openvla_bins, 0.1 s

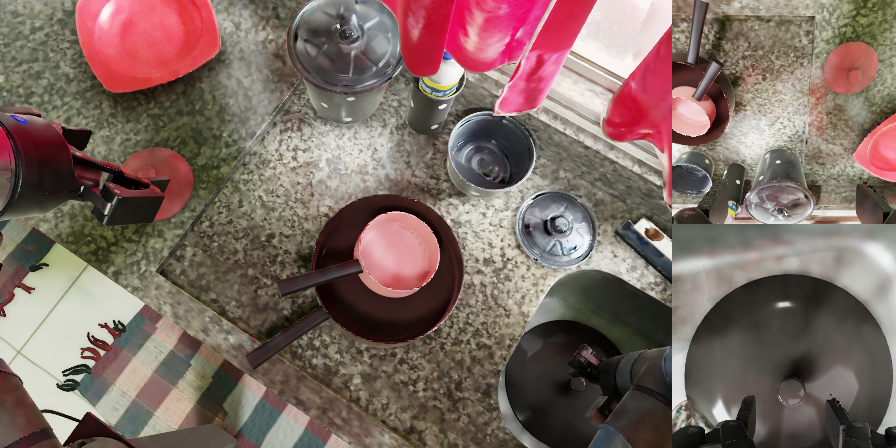R 423 264 979, 0 28 96, -73 -66 19, 52. L -200 -57 559, 25 -11 96, -84 -52 16, 88. Camera 1108, 0 -29 -96

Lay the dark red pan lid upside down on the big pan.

127 131 139 128 128 128 152 128 128 128 128 128 128 255
